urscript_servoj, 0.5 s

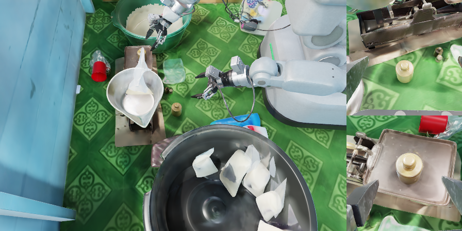R joints -19 64 -35 79 70 -38 28, 635 -29 232, 59 26 -76, 40 -91 0, 78. L joints 92 -69 -25 -114 -17 27 -4, 418 207 225, 80 -14 -59, -17 -99 0, 101. Camera 483 774 1015, 2 -47 -88, -100 -5 1
servoj([-0.3323, 1.1224, -0.6077, 1.3734, 1.2151, -0.6654, 0.4854]) # right
rq_move(58) # right
servoj([1.6097, -1.2107, -0.4365, -1.9900, -0.3015, 0.4702, -0.0721]) # left
rq_move(0) # left

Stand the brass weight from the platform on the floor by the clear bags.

servoj([-0.2866, 1.1712, -0.6839, 1.2421, 1.2158, -0.5915, 0.4261]) # right
rq_move(59) # right
